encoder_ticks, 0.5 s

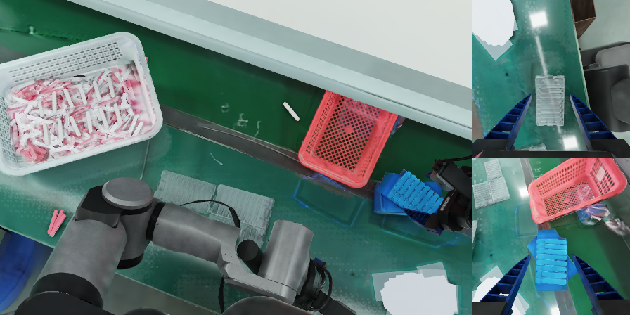R joints -46 -42 19 -52 98 -76 10, 480 -225 91, 16 57 -81, 96 -27 0, 85. L joints -49 21 -72 -103 -132 -75 -74, 203 -85 34, -7 -31 -95, -98 20 1, 79. Camera 109 32 1129, 28 11 -95, 36 -93 0
1525,1570,2263,1452,3161,1186,2166,85,1489,2288,1232,875,543,1195,1210,79

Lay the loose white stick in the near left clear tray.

1528,1563,2260,1439,3160,1180,2172,86,1465,2298,1222,866,555,1202,1196,80
